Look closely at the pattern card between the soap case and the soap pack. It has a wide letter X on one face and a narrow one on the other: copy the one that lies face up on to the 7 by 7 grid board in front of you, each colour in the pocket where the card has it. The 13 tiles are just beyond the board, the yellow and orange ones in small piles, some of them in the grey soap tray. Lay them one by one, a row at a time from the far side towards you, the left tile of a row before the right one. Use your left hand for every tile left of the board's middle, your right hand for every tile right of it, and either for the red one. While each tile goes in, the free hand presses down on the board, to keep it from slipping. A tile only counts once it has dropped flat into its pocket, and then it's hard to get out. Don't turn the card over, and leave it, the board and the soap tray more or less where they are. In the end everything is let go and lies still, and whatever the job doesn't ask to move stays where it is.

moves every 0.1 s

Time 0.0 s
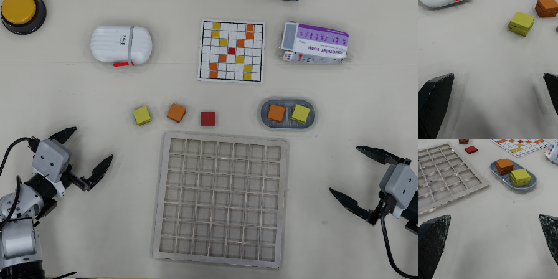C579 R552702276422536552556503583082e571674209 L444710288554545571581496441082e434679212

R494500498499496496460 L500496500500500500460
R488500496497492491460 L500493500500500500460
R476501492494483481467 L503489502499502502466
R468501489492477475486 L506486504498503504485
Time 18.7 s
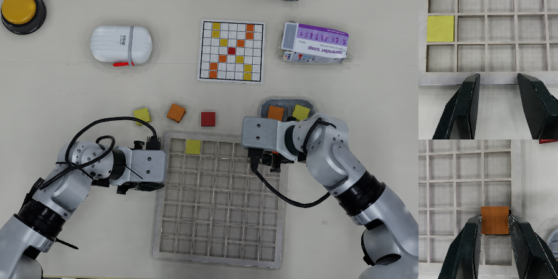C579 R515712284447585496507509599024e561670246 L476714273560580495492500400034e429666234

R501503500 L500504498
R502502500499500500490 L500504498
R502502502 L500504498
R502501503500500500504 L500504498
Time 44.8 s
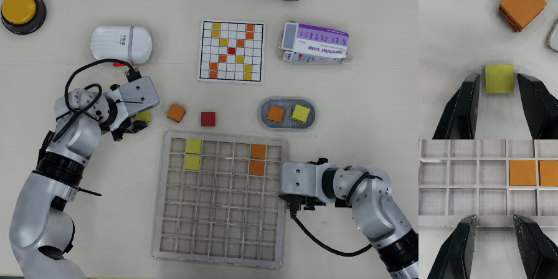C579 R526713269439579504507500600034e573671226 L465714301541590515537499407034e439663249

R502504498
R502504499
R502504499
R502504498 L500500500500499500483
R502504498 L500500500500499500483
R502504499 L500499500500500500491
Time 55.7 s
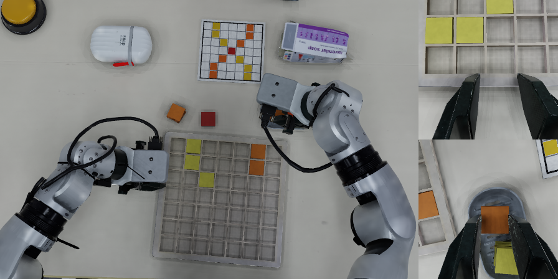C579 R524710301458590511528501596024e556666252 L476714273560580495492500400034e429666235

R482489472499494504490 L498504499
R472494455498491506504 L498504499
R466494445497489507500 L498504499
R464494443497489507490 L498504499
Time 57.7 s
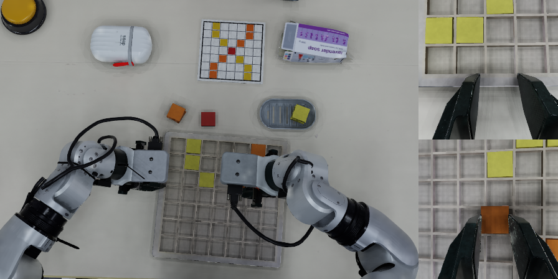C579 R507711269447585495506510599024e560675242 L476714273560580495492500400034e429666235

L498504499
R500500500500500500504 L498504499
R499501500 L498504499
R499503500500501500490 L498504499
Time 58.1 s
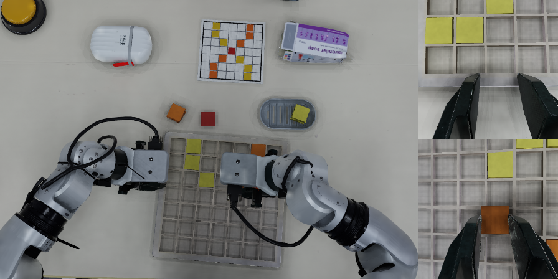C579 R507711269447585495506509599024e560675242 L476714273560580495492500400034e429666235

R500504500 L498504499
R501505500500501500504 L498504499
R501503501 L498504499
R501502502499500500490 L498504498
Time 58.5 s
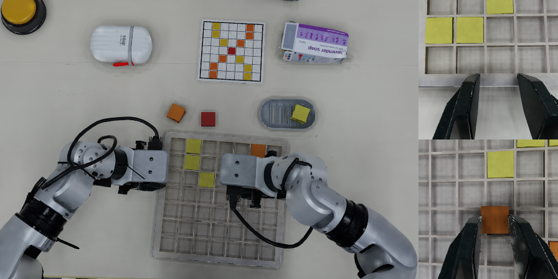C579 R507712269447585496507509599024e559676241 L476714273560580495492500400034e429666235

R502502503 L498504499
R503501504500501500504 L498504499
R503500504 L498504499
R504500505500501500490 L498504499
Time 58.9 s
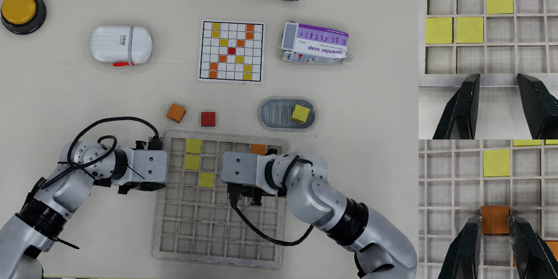C579 R507712270447585496507509599024e559676242 L476714273560580495492500400034e429666235

R505500503 L498504499
R504500502499500499504 L498504499
R503500501 L498504498
R503500502500501500490 L498504499
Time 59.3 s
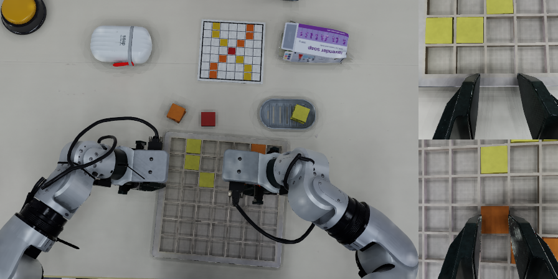C579 R508712271447585496507509599024e560675242 L476714273560580495492500400034e429666235

R502500501 L498504499
R502500501500501500504 L498504499
L498504499
R501500501500500500490 L498504499
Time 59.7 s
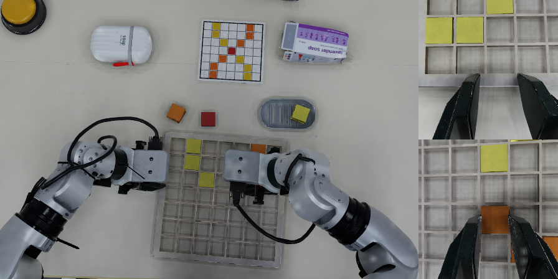C579 R508712271447585496507509599024e560675241 L476714273560580495492500400034e429666235

L498504499
R501500501500500500504 L498504499
L498504498
R501500501500501500514 L498504499
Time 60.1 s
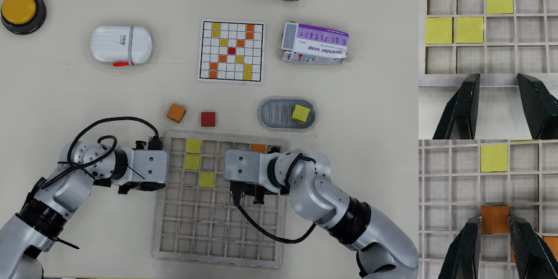C579 R508712271447585496507509599026e560675241 L476714273560580495492500400034e429666235

R501500501500501500510 L498504499
R500497500500500500505 L498504499
R499495499 L498504498
R505492498 L498504499
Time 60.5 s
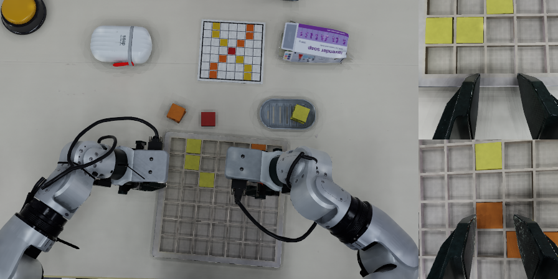C579 R509712272448585497508509599034e561675241 L476714273560580495492500400034e429666235

R511491496502499502500 L498504499
R531493494505499505500 L498499499
R546496491507499508500 L498495498
R540496494508498508500 L504488505499499502500
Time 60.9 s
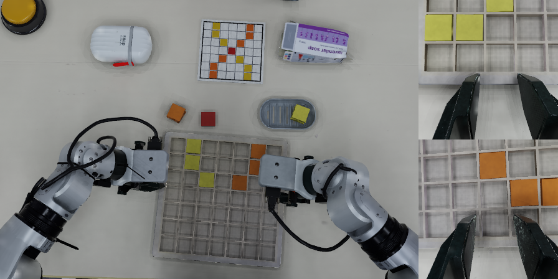C579 R523712269445584501510505599034e570673232 L476713274558581495493499400034e430665236

R524494499508497507500 L511481513500499503500
R509497502505498505500 L526483531500498505500
R503501501502499502500 L535490541499496509500
L536499549499494512500
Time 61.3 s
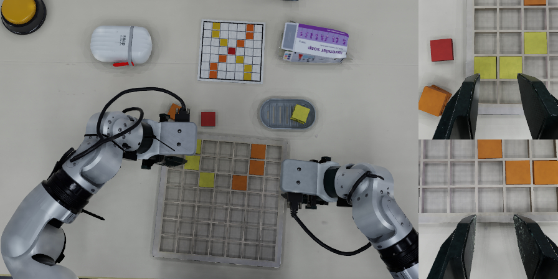C579 R527711270441581505508500600034e573671226 L488706286554584497494501400034e438664247

R499502498 L530505550499492514500
R499502497 L519508537499493511500
R499501497 L507509525499494508500
R499502497 L499507513500497504500
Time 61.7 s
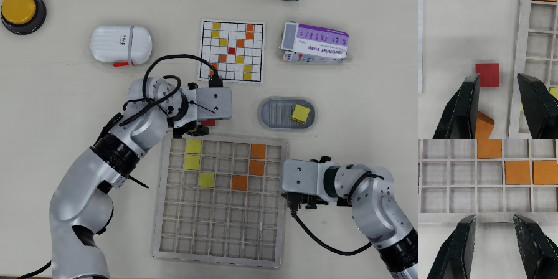C579 R527711270441581505508500600034e573671226 L495709297545589498501498400034e453662257

R499502497 L500503507
R499501498 L499499504
L501497503
L501497502
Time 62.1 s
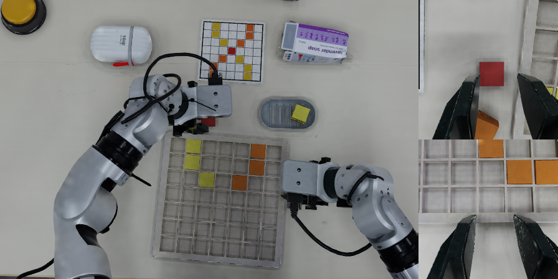C579 R527711269441581505508500600034e573671226 L495710298544590499501498400034e454662258

L501497502
L502497502
L502497502
L501497501
L501498501
hold
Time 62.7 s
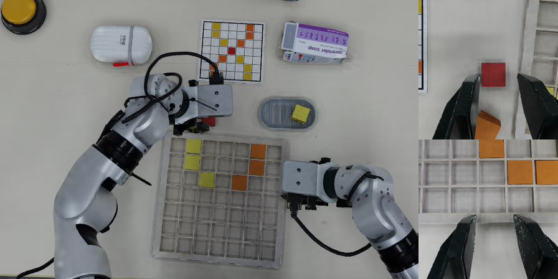C579 R527711269441581504508500600034e573671226 L495709298544590499500499400034e455662258

hold
hold
hold
L500503501
R500500499 L500506502
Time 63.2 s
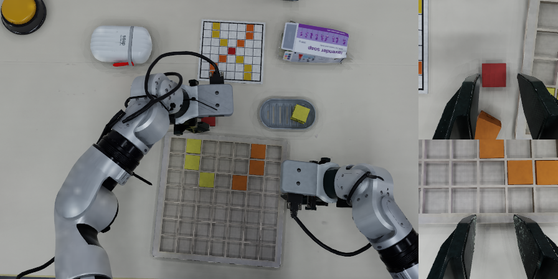C579 R527711269441581504508500600034e573671226 L495710299544590499501499400034e455662258

R500502499 L500510502
R500503500 L500512503
R500505501 L499512501
R501508501 L498511500
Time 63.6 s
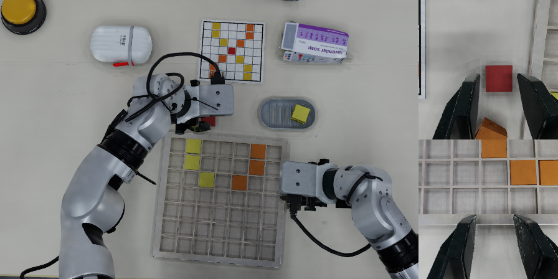C579 R527712269440580504507501600034e573672226 L496713300544590500501499400034e457663258

R502508501 L498507499
R502507501 L500504499
R502505501 L500503499
R503504500 L499503499
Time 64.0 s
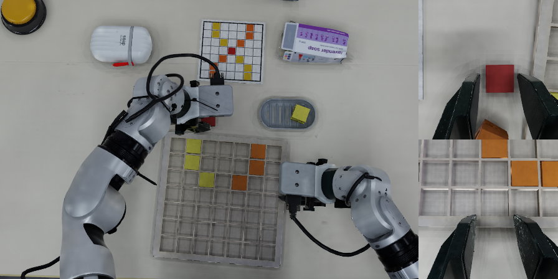C579 R526713269439579504506500600034e572672225 L495714300544590500501499400034e457663258

R503504500 L499502499
R503504500 L500502499
R503504500
R503504500
R503504500
R503504500
R503504500
R503504500 L500500500500499500483
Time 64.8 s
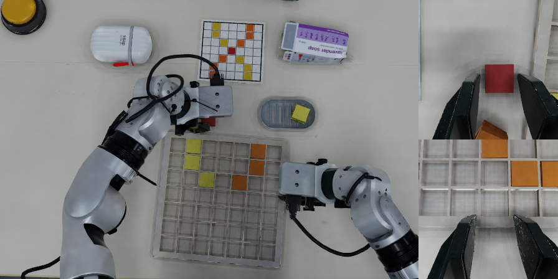C579 R526713269439579504506500600034e572672225 L495715299544590500501499400030e457663258

R503504500 L500500500500499500484
R503504500 L500500500500500500492
R503504500 L500500500500500500493
R503504500 L500496500500500500493
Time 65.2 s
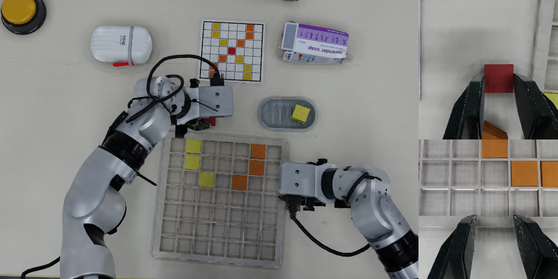C579 R526713269439579504506500600034e572672225 L495715299544590500501499400025e457663258

R503504500 L500492500500500500493
R503504500 L500487498
R503504500 L501483496
R503504500 L505486480499501498490
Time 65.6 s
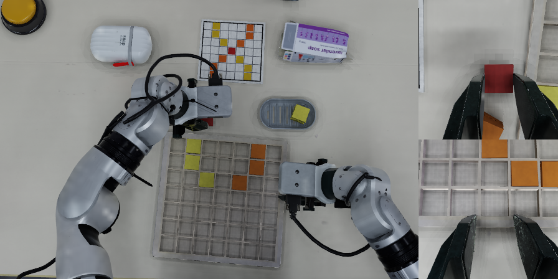C579 R526713269439579504506500600034e572672225 L494712298543590500501499400025e454663257

R503504500 L509490464497503497490
R503504500 L513494446496504495490
R503504500 L516493438496505494490
R503504500 L517493436496505494490
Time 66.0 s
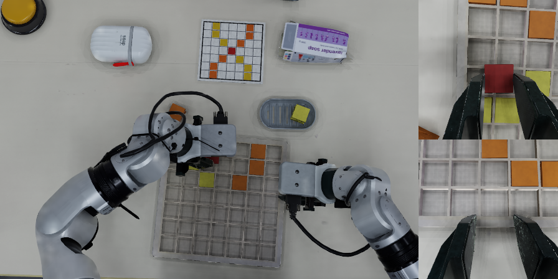C579 R526713269439579504506500600034e572672225 L498711279546588492496493400025e447668251

R503504500 L516492439497505495490
R503504500 L511494454498503496490
R503504500 L506495468499502497490
R503504500 L503499486
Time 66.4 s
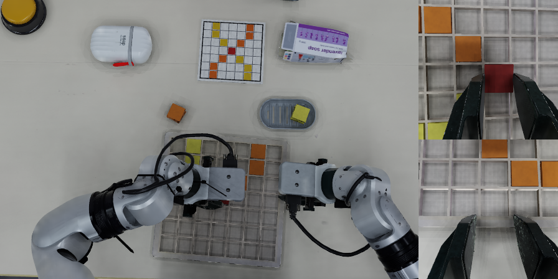C579 R526713269439579504506500600034e572672225 L502710263550586487491490401025e444672247

R503504500 L501502495
R503504500 L500504499
R503504500 L501504499
R503504500 L500503499
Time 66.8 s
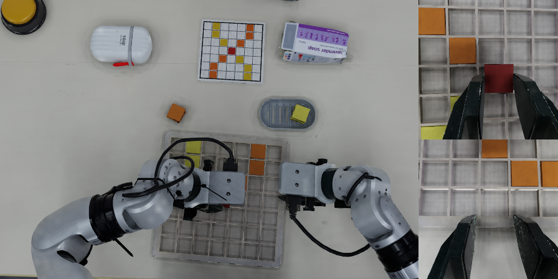C579 R526713269439579504506500600034e572672225 L502711262550586487491490401025e444672246

R503504500 L500502499
R503504500
R503504500
R503504500
R503504500
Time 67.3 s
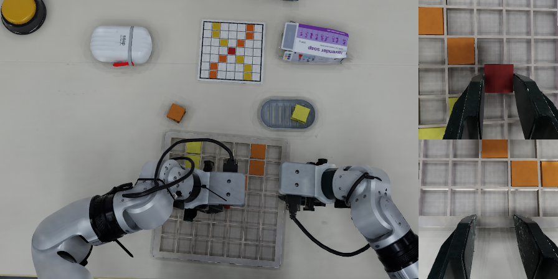C579 R526713269439579504506500600034e572672225 L502711262550585487491490401025e444673246

R503504500
R503504500
R503504500 L500503501500499500490
R503504500 L501505502
R503504500 L501506501
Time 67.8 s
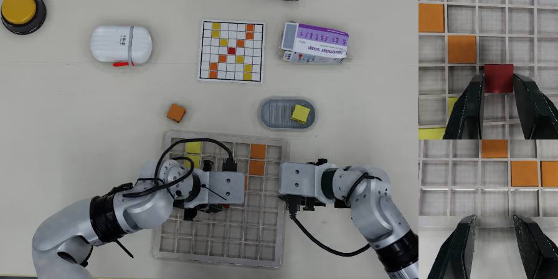C579 R526713269439579504506500600034e572672225 L502712262550585487492490401025e444673245

R503504500 L501504500
R503504500 L500503500
R503504500
R503504500 L500501502
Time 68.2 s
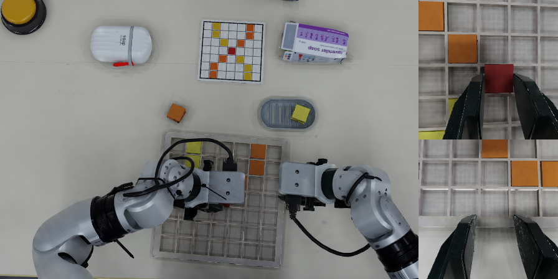C579 R526713269439579504506500600034e572672225 L502713263551585487492490401025e444673245

R503504500 L499500503
R503504500 L499500504
R503504500 L498500504
R503504500 L497500504
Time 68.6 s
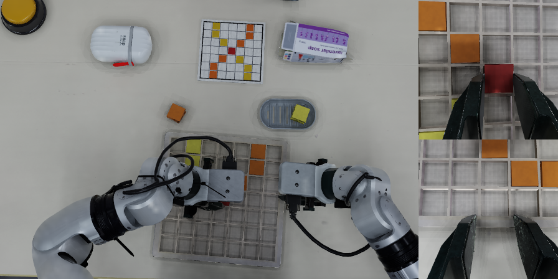C579 R526713269439579504506500600034e572672225 L502713263551585487491490401025e444673245

R503504500 L497500503
R503504500 L497500502
R503504500 L498500502
R503504500 L499500501
R503504500
R503504500
R503504500
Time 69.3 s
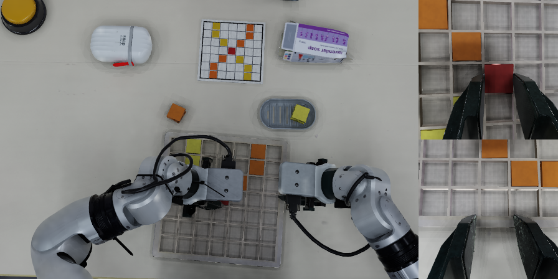C579 R526713269439579504506500600034e572672225 L502713264551585487491490401025e444673245

R503504500
R503504500
R503504500 L499500501500499500514
R503504500 L499500501501499500510
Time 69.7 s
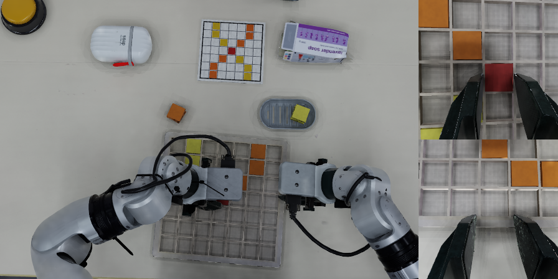C579 R526713269439579504506500600034e572672225 L501713264550585487493490401031e444673245

R503504500 L500496501501499500505
R503504500 L502490499
R503504500 L502483500
R503504500 L501480500500499499500
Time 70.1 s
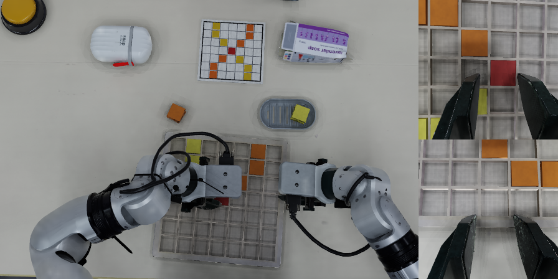C579 R526713269439579504506500600034e572672225 L501710265550586490494492401034e443672246

R503504500 L496484508499491500500
R503504500 L491489517499483501500
R503504500 L485494530500472502500
R503504500 L481497539501465503500
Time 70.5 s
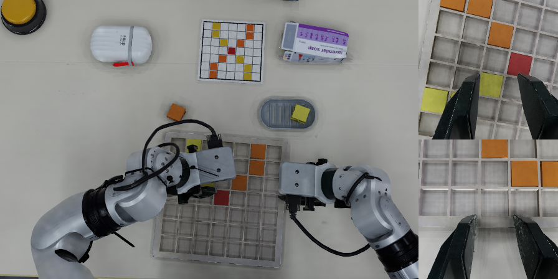C579 R526713269439579504506500600034e572672225 L497707272549587501518491402034e444671247

R503504500 L476499546501459504500
R503504500 L472500551502456503500
R503504500 L480500534501469503500
R503504500 L480500533501470504500
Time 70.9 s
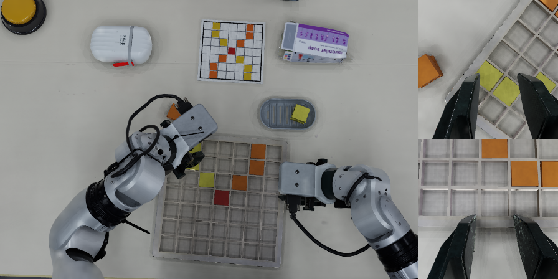C579 R526713269439579504506500600034e572672225 L489707287541588524559494419034e449673248

R503504500 L479499538501465505500e501480516
R503504500 L482498535499463504500e507482518
R503504500 L488496527497466500500
R503504500 L494498518497476498500
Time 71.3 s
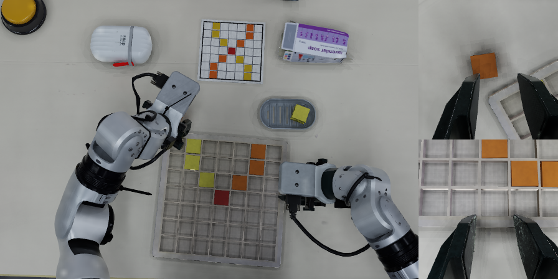C579 R526713269439579504506500600034e572672225 L481707299522590537586500449034e451669252

R503504500 L495501513500486499500
R503504500 L498501508501494499500
R503504500 L502501505e494494502
R503504500 L502501502e493494502
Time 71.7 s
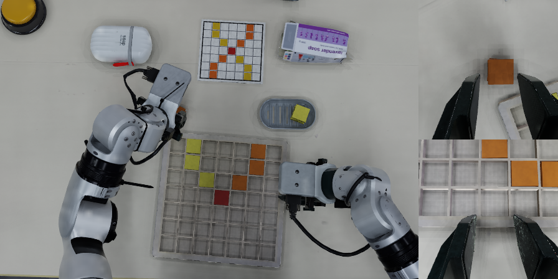C579 R526713269439579504506500600034e572672225 L479709302518591539591500458034e452669253

R503504500 L505500500
R503504500 L508498500
R503504500 L504498501
R503504500 L504497502
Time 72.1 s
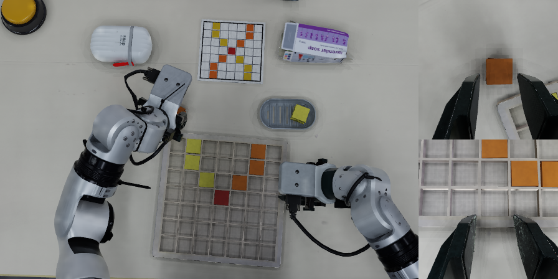C579 R526713269439579504506500600034e572672225 L480709301518591538590500457034e451669253

R503504500 L504497502
R503504500 L503498501
R503504500 L502499500
R503504500
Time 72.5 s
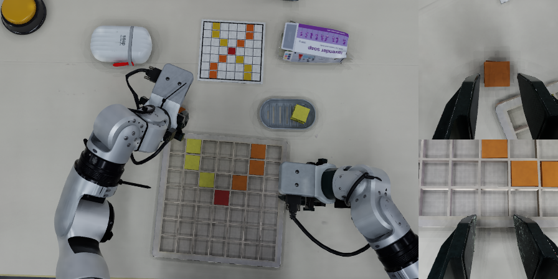C579 R526713269439579504506500600034e572672225 L480708302519590539590500457034e451668253

R503504500
R503504500
R503504500 L500502501
R503504500 L500503502500499500500
R503504500 L499506502
R503504500 L498508502
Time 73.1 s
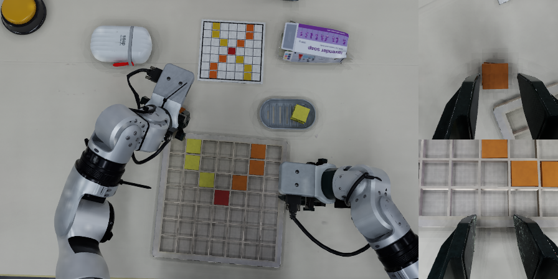C579 R526713269439579504506500600034e572672225 L481709302520590539590499457034e451668253

R503504500 L499508501e494496500
R503504500 L497509500e493495500
R503504500 L500506499
R503504500 L502503499
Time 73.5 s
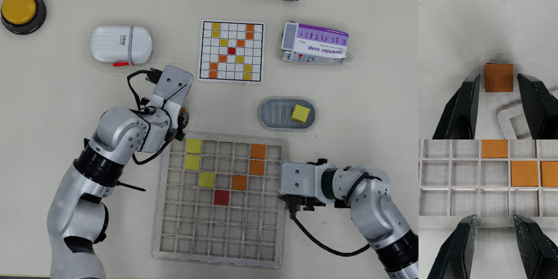C579 R526713269439579504506500600034e572672225 L480712302519590539590500457034e450667253

R503504500
R503504500
R503504500
R503504500
R503504500
R503504500
R503504500
R503504500 L500499501
R503504500
R503504500
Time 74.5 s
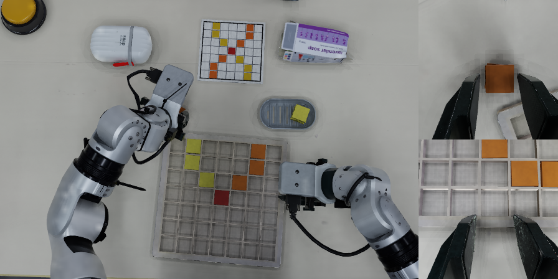C579 R526713269439579504506500600034e572672225 L480712302518590539591500458034e450667253

R503504500
R503504500
R503504500
R503504500
R503504500
R503504500
R503504500
R503504500
R503504500 L500500500500500500483
R503504500 L500500500500500500483
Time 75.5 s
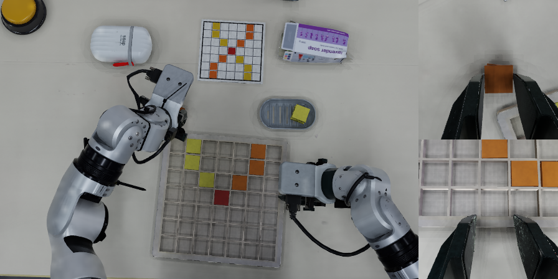C579 R526713269439579504506500600034e572672225 L480711303519590539591500458025e450667253

R503504500 L500500500500500501491
R503504500 L500500500500500501493
R503504500 L500498500500500500493
R503504500 L499495500500500500493
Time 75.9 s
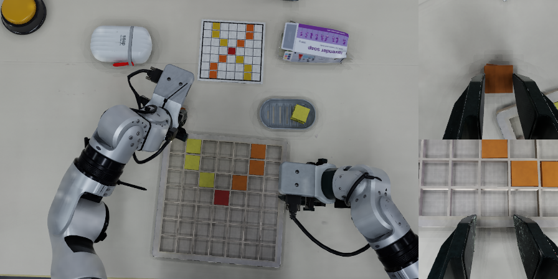C579 R526713269439579504506500600034e572672225 L480711302519590539591500458025e450667254

R503504500 L500493497500502500490
R503504500 L501493494500505500490
R503504500 L506495482500514499490e483492496
R503504500 L509498471500521498490e476491493
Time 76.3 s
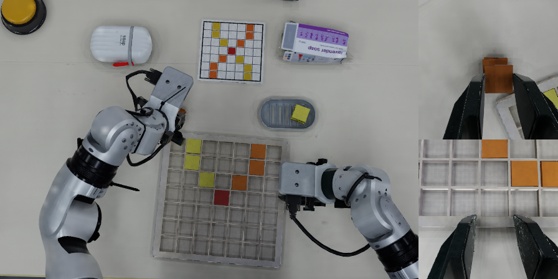C579 R526713269439579504506500600034e572672225 L480709299522590538587500450025e446665253

R503504500 L516501457499531497490
R503504500 L523502448498538495490
R503504500 L521503443498542496490
R503504500 L520502440499544496490
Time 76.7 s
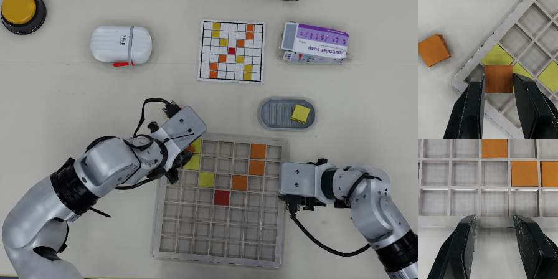C579 R526713269439579504506500600034e572672225 L486708282540589521556494418025e437661249

R503504500 L520502440499544495490
R503504500 L519502441499543495490
R503504500 L517502448499538496490
R503504500 L514502454499534497490
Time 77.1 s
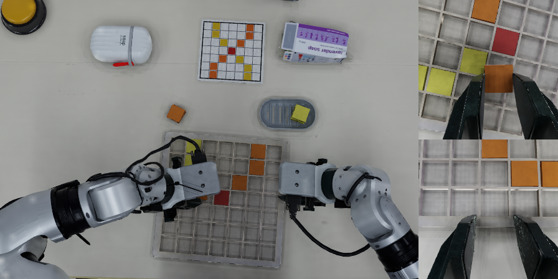C579 R526713269439579504506500600034e572672225 L493708263550587497510491401025e433657247

R503504500 L509502468499524498490
R503504500 L505503478500515498490
R503504500 L502506489500507499490
R503504500 L501508494500503499490
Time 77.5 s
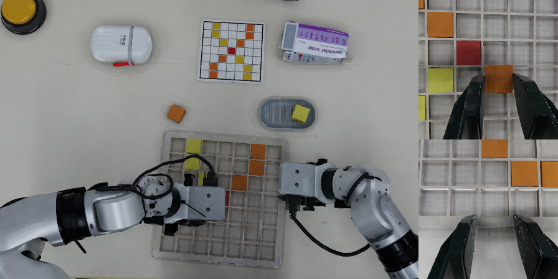C579 R526713269439579504506500600034e572672225 L495709257550586489492491401024e433657247

R503504500 L500509497
R503504500 L499509499
R503504500 L500507500
R503504500 L500505499
